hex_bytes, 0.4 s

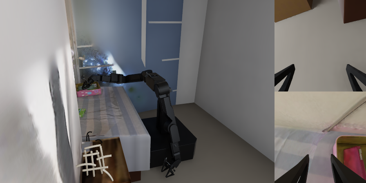R -603 674 1799, -68 63 -37, -42 8 90, 41. L 251 1288 1202, -71 58 -40, -25 32 91, 99. Base. Camera 796, 0 37 93, 100 0 0

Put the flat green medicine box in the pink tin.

7C15C38848FE81E71796F80080080080080080001E800800800
